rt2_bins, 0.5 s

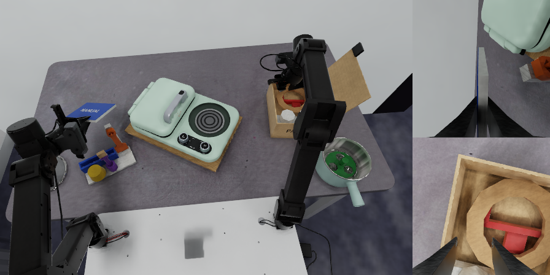R 449 -391 142, 24 0 -97, 5 -100 1, 34. L 302 286 253, 84 -36 -40, -45 -5 -89, 9. Camera -146 -44 865, 50 -3 -87, -9 -100 -1

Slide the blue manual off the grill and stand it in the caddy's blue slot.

0 128 128 128 128 128 128 155 134 168 126 146 173 160 255
